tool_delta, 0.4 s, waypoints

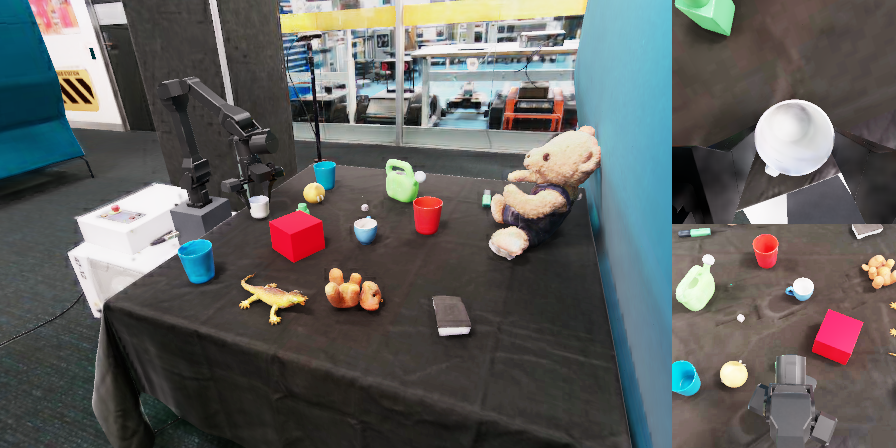R -269 484 1123, 10 99 -13, -78 0 -63, 57. Camera 536, -3 46 89, 100 7 0

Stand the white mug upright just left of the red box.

R507500461500499500459
